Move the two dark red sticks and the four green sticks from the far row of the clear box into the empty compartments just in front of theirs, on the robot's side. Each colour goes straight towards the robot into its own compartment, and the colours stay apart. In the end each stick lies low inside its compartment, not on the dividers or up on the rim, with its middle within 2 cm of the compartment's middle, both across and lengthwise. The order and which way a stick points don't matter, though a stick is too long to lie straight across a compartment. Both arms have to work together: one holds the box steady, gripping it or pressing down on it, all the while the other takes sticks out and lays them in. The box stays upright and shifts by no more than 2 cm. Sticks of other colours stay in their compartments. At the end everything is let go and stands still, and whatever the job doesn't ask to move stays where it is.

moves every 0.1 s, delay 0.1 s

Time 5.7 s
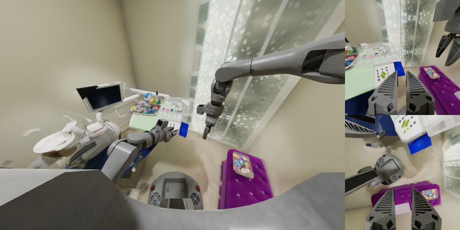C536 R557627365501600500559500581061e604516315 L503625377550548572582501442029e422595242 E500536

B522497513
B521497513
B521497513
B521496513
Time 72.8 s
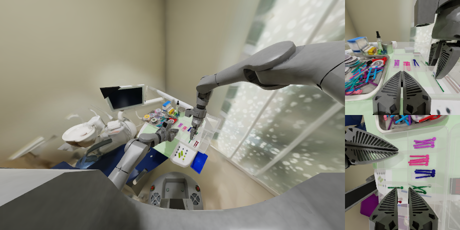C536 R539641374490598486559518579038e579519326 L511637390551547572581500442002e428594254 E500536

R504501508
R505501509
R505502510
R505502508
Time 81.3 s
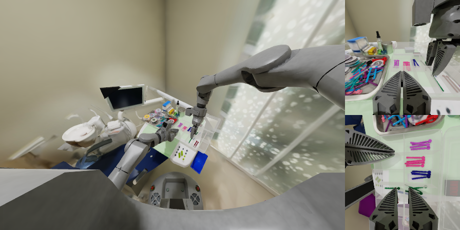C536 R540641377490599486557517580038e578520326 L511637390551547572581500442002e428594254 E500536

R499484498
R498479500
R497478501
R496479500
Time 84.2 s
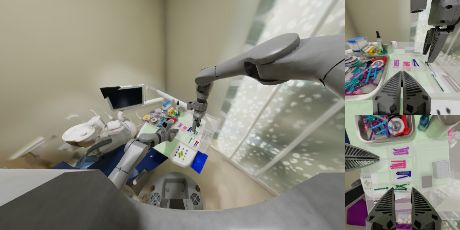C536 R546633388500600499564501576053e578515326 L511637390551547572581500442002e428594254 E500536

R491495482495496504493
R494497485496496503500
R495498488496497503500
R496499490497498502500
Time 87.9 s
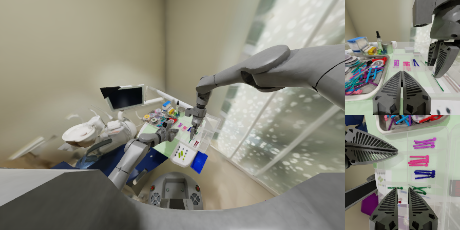C536 R539641375489598484557519580037e578521326 L511637390551547572581500442002e428594254 E500536

R505501506
R505501505
R504500505
R504495505
R504490504
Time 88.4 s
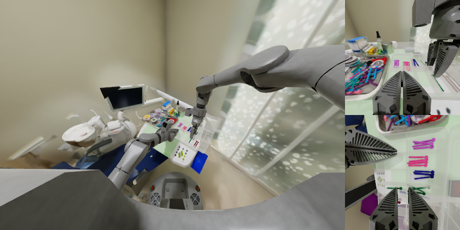C536 R539641376490598484557519580037e578520326 L510637390551547572581500442002e428594254 E500536

R503483504
R501479502
R500478502
R499479501e505491499
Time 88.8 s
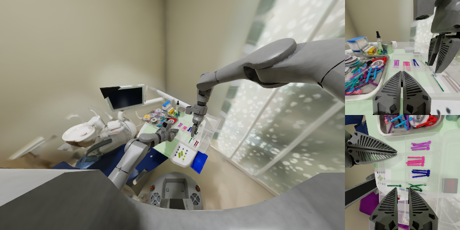C536 R541636377491599485556517581038e579517326 L510637390551547572581500442002e428594254 E500536

R502485508502503499521e503496499
R507492515505504497521
R508496519506504496511
R505497515505504497500
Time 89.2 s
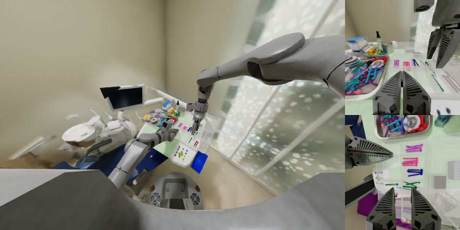C536 R543632380494599490559511580058e580515326 L510637390551547572581500442002e428594254 E500536

R502498513504504498500
R501499509503503499500
R501500507502502499500
R500500503
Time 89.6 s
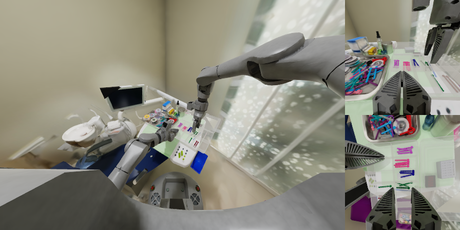C536 R546632386498600496563504578059e579516326 L510637390551547572581500442002e428594254 E500536

R499500503501501499500
R500501504502502499500
R499501504
R500502503501502500500
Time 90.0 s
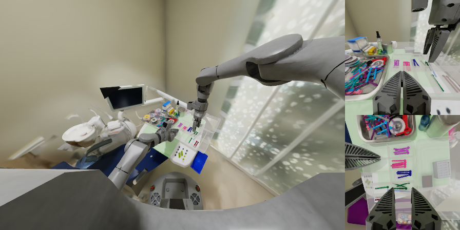C536 R547632388500600499564501577059e579516326 L510637390551547572581500442002e428594254 E500536

R500501503e495496501
R497500500e495495501
R496495504
R496496502
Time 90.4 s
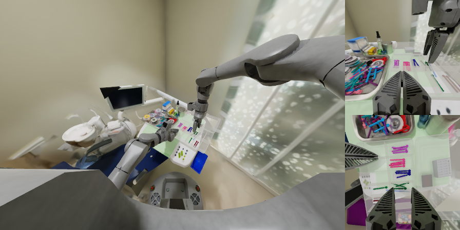C536 R548634388501600499565500576059e578516326 L510637390551547572581500442002e428594254 E500536

R497497501
R497497501
R498498501
hold
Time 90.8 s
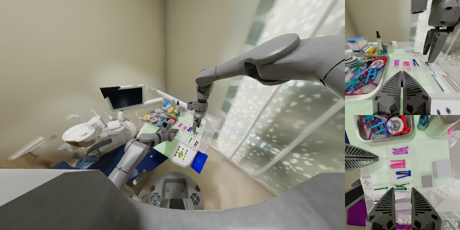C536 R547633389500600500565500576059e578515326 L510637390551547572581500442002e428594254 E500536

hold
hold
R495497492497498501480
R491494483495497503480
R492495483495496503493
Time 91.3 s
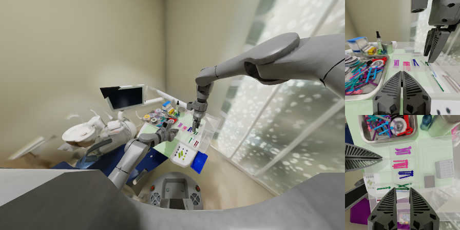C536 R545632386498600497564504577041e578515326 L511637390551547572581500442002e428594254 E500536

R493497484496496503500
R495498487497497503500
R496499489497498502500
R498499492497498501500
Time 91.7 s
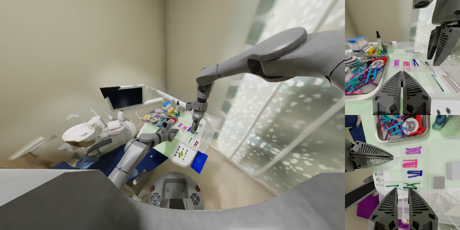C536 R541631380493599490560512579038e579513326 L511637390551547572581500442002e428594254 E500536

R499500495
R499501497499499501500
R499501495499498501500
R500502494498498501500
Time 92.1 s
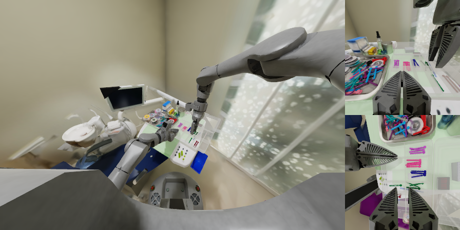C536 R539631377491599487559515579038e579513326 L511637390551547572581500442002e428594254 E500536

R500502494
R500502496499499500500
R500502497
hold
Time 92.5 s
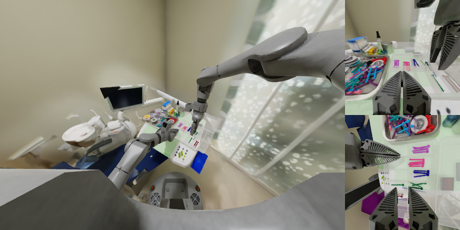C536 R539631375490598485557518580038e580513326 L511637390551547572581500442002e428594254 E500536

R502502500
R503502499
R503502499
R502502499
R501502499
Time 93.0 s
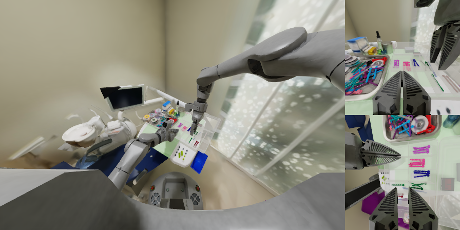C536 R539631375490598485557518580038e579513326 L511637390551547572581500442002e428594254 E500536

R501502499
hold
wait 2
R501508500
R501516500
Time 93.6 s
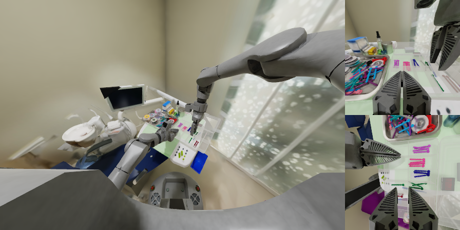C536 R539631375491598485557518580038e579513326 L511637390551547572581500442002e428594254 E500536

R500519500
R498519499
R498516499
R498513499
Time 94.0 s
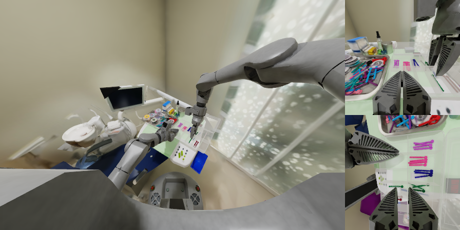C536 R539638375491598485557517580038e579517326 L511637390551547572581500442002e428594254 E500536

R498508500
R498504500
R499501501
R499501502
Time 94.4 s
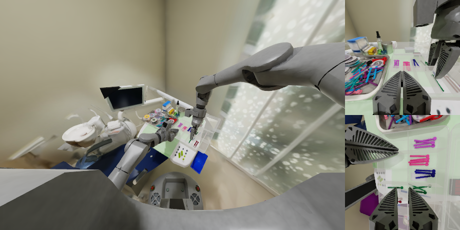C536 R539641374491598485557518580038e578520326 L511637390551547572581500442002e428594254 E500536

R501501505
R503501508
R504501509
R505501510
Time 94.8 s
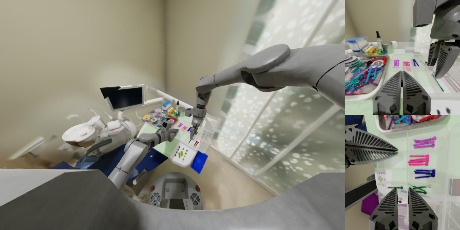C536 R539641375490598484557519580037e578520326 L510637390551547572581500442002e428594254 E500536

R505501509
R504501507
R504500506
R504500506
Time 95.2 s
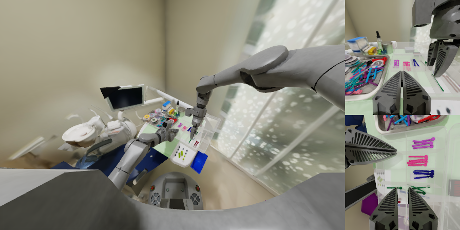C536 R539641376489598484557519580037e577521326 L510637390551547572581500442002e428594254 E500536

R503495505
R503490505
R502483504
R500478502
R499478503
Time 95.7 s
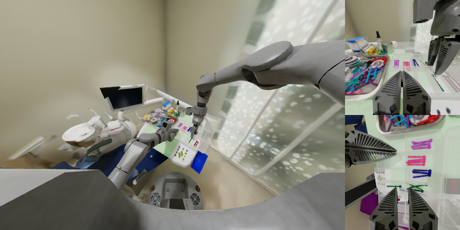C536 R541638376491598485557518580038e578518326 L510637390551547572581500442002e428594254 E500536

R498479503e506491499
R501485509503502500521e504495499
R506492515505503497521
R505496517506503497511
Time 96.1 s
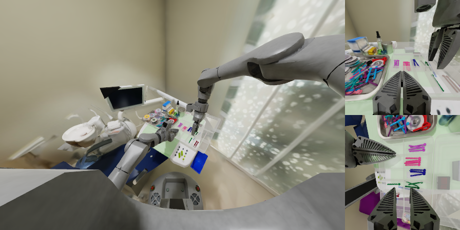C536 R543632379493599488558514580053e580515326 L510637390551547572581500442002e428594254 E500536

R502497517505503497500
R502497513504503498500
R500498511503502499500
R500500507502501499500
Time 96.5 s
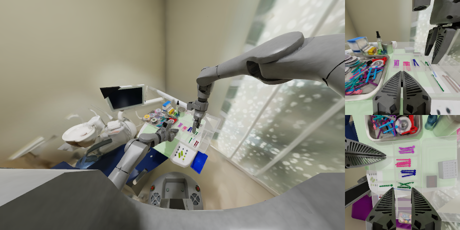C536 R545632385497600495561506579059e579515326 L510637390551547572581500442002e428594254 E500536

R499500505
R499500504502501499500
R499501504
R498501503501502500500
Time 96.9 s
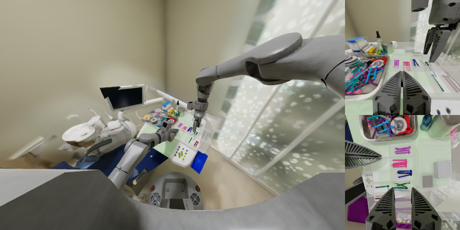C536 R547632388500600498562501578059e578515326 L510637390551547572581500442002e428594254 E500536

R499501505502502500500
R497501503
R496500499
R495499499
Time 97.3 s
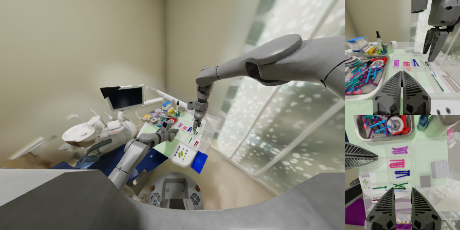C536 R548633389501600500563499577059e579516326 L510637390551547572581500442002e428594254 E500536

R495499499
R495499499
R495499499
R496499499
R498500499
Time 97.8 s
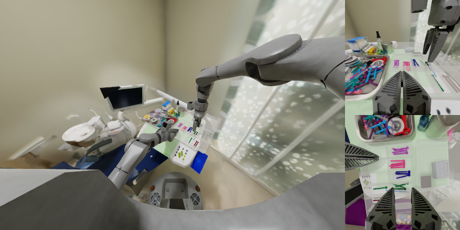C536 R547633389500600500563500577059e578516326 L510637390551547572581500442002e428594254 E500536

hold
Re496497501
Re496497501
R500497504
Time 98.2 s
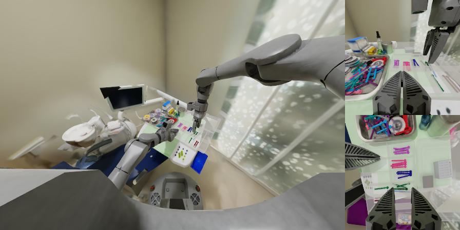C536 R547633388500600499564501577059e578516326 L511637390551547572581500442002e428594254 E500536

R500498502
R501499502
hold
hold
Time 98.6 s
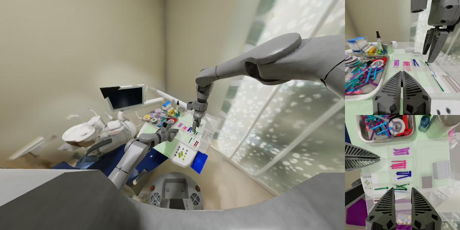C536 R547633389500600500563500577059e578515326 L511637390551547572581500442002e428594254 E500536

hold
hold
hold
R495497491497499501480
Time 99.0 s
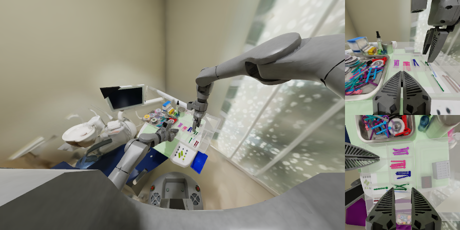C536 R547633389500600500563500577059e578515326 L511637390551547572581500442002e428594254 E500536

R491495483495498503480
R491495482495497504493
R494497484495497503500
R495498487496497502500
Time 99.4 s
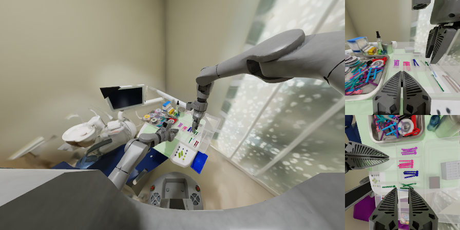C536 R543631382495600493561509579038e579513326 L511637390551547572581500442002e428594254 E500536

R496499490497498502500
R497499491498498502500
R500500494
R500501495498499500500
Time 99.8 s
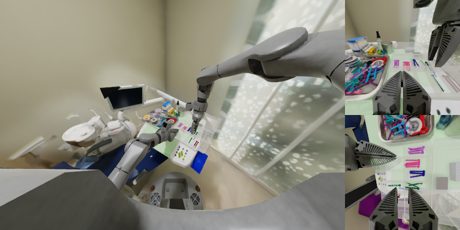C536 R540631378492599489559514580038e580513326 L511637390551547572581500442002e428594254 E500536

R498501495498499501500
R499502495
R499504493498499501500
R498502494
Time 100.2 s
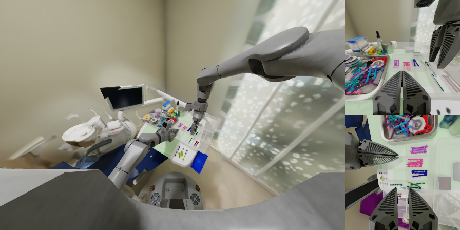C536 R539630376491599487558516580038e580513326 L511637390551547572581500442002e428594254 E500536

R500502497
R502503498
R501502499
R501502499
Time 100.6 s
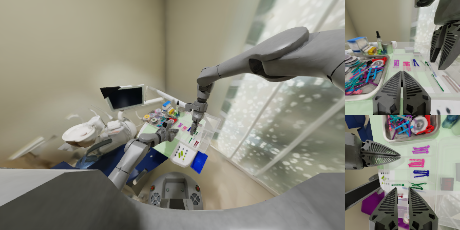C536 R539630375490598486557517580038e580513326 L511637390551547572581500442002e428594254 E500536

R501502499
R501502499
R501502499
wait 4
R500508500
R500516499
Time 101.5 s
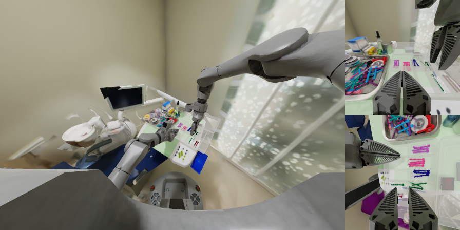C536 R539632375490598486558517580038e580513326 L511637390551547572581500442002e428594254 E500536

R499519499
R498519499
R497516499
R497513499
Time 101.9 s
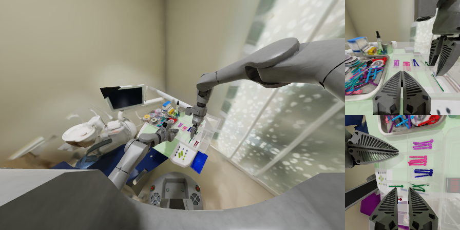C536 R539638375491598485558517580038e580518326 L511637390551547572581500442002e428594254 E500536

R497508500
R497504501
R498501502
R498501502
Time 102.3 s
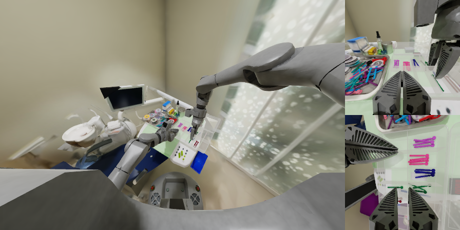C536 R539641374491598485558517580038e579520326 L511637390551547572581500442002e428594254 E500536

R500501505
R503501508
R504501509
R505501508
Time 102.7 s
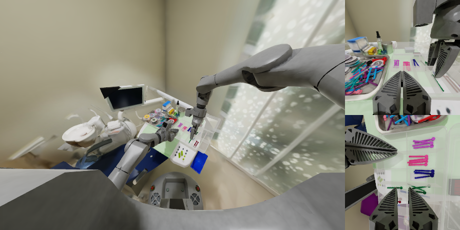C536 R539641375490598485558518580038e578520326 L511637390551547572581500442002e428594254 E500536

R504501505
R502501502
hold
hold
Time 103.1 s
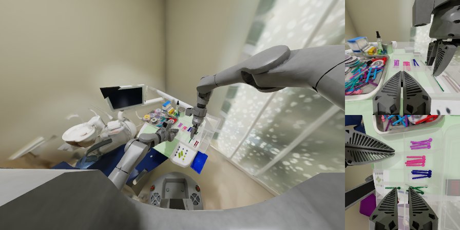C536 R540641377490598485558518580038e578520326 L511637390551547572581500442002e428594254 E500536

R501495501
R501490500
R500483500
R499479501
R498478501
R497479500
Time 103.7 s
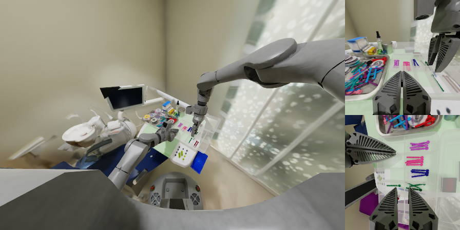C536 R541636377491599486557517580038e579517326 L511637390551547572581500442002e428594254 E500536

R501486507502502499521
R505492514504504497521e501500500
R505495517505504497511e500503500
R508500514505504497500
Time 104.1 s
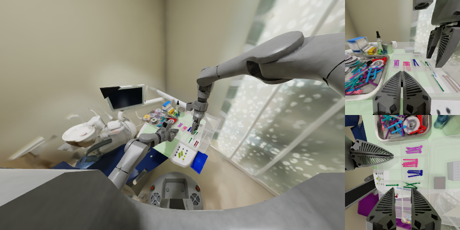C536 R543631381494599490560512579058e579515326 L511637390551547572581500442002e428594254 E500536

R506501512504504497500
R502501507502503498500
R500500506502502499500
R498500503
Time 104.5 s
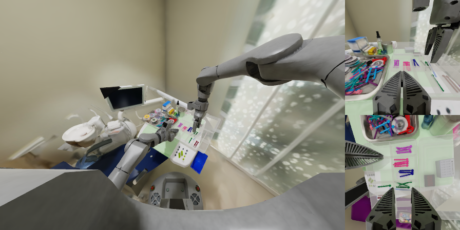C536 R547632386499600496563504577059e579516326 L511637390551547572581500442002e428594254 E500536

R498501502501502500500
R499501503
R499501503501502500500
R500502504502502499500
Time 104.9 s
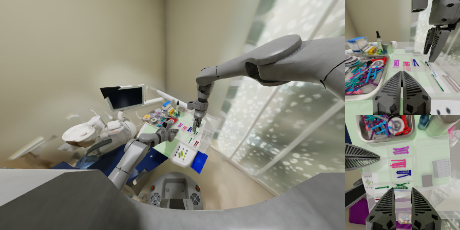C536 R547632388500600499565501576059e578516326 L511637390551547572581500442002e428594254 E500536

R498501501e496496501
R497500498e497495501
R496496502
R495496502
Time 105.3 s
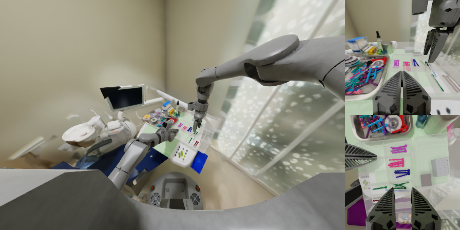C536 R548634389501600500566499575059e578516326 L511637390551547572581500442002e428594254 E500536

R496497501
R497498501
R498498500
hold
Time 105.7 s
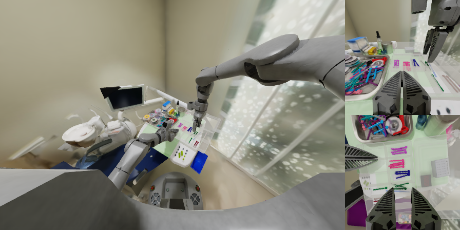C536 R547633389501600500566500575059e578516326 L511637390551547572581500442002e428594254 E500536

hold
hold
hold
R495498491497498502480
R490495483495497504480
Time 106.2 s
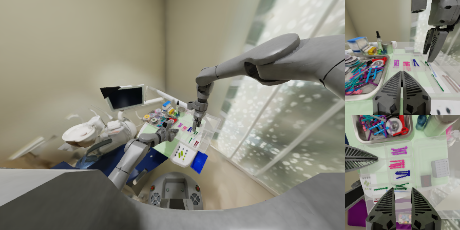C536 R547633388500600499566501575053e578515326 L511637390551547572581500442002e428594254 E500536

R490495483495496504493
R493497485496496503500
R494498487496496502500
R495498490497497502500
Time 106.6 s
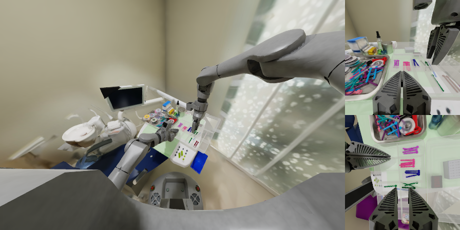C536 R542631381494599491562511578038e579513326 L511637390551547572581500442002e428594254 E500536

R496499493498498502500
R498499495
R499500496499498500500
R499500495499498501500
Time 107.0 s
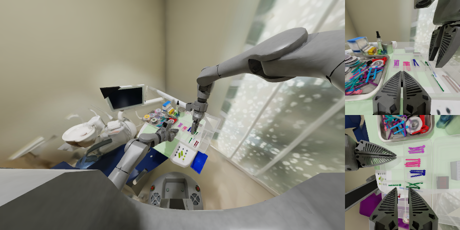C536 R540631378492599488560515579038e580513326 L511637390551547572581500442002e428594254 E500536

R498501495499498501500
R499501495498498501500
R499501496
hold
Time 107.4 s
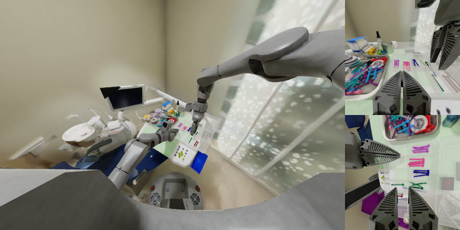C536 R539631375490598485558518580038e580513326 L511637390551547572581500442002e428594254 E500536

hold
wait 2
R500510499
R500518499
R499521499
